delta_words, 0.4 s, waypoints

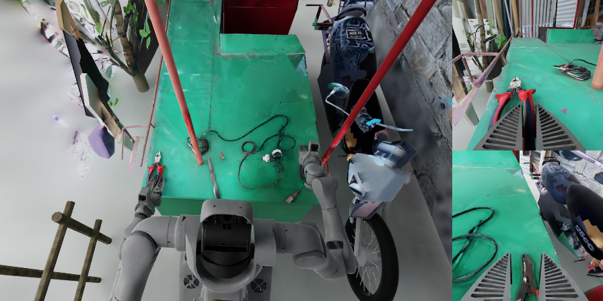R 430 1236 694, 19 62 76, 98 -8 -18, 51. L -329 1267 536, 12 37 92, 99 -1 -12, 20. Camera 1291, 0 88 48, 100 -1 0

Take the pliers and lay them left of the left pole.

R right 1 down 7 away 1 tipaway 0 open 1 L right 2 down 2 away 4 tipaway 1 cw 1 close 20
